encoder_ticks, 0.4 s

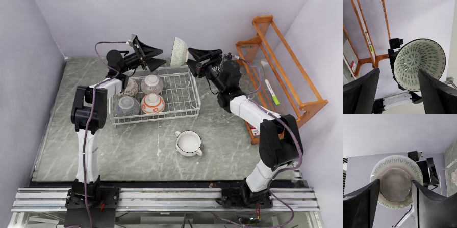R joints 19 98 64 36 -12 94, 475 -70 327, 86 50 5, 2 7 -100, 52. L joints -10 132 92 60 55 -103, 512 47 282, 37 -90 22, -15 17 97, 64. Camera -181 36 967, 52 -4 -85, -1 -100 4
2263,3158,2780,2463,1917,3115,52,1931,3549,3096,2736,2679,879,64

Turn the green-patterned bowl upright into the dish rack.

2264,3162,2785,2460,1921,3112,10,1919,3553,3096,2737,2668,885,64
